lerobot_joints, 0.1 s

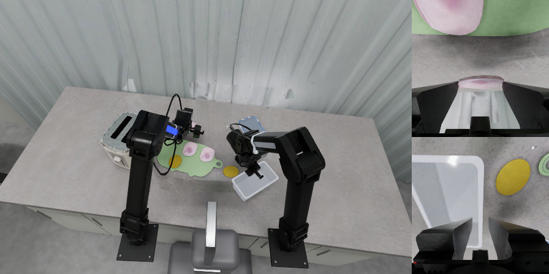R joints 29 110 60 -41 17 84, 293 -148 82, 9 -24 -97, 83 56 -6, 25. L joints -15 127 69 13 -5 -2, 508 129 68, 67 -11 -74, 18 98 2, 64. Camera -169 36 984, 57 0 -82, 4 -100 2
{"right_j1.pos": 28.7, "right_j2.pos": 110.2, "right_j3.pos": 60.2, "right_j4.pos": -40.6, "right_j5.pos": 16.6, "right_j6.pos": 84.2, "right_grip.pos": 28, "left_j1.pos": -15.3, "left_j2.pos": 127.1, "left_j3.pos": 69.3, "left_j4.pos": 12.6, "left_j5.pos": -4.7, "left_j6.pos": -2.0, "left_grip.pos": 69}

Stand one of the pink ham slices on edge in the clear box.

{"right_j1.pos": 26.0, "right_j2.pos": 107.5, "right_j3.pos": 63.0, "right_j4.pos": -44.3, "right_j5.pos": 16.6, "right_j6.pos": 77.8, "right_grip.pos": 39, "left_j1.pos": -23.0, "left_j2.pos": 121.3, "left_j3.pos": 66.4, "left_j4.pos": 3.8, "left_j5.pos": -7.6, "left_j6.pos": -3.2, "left_grip.pos": 52}
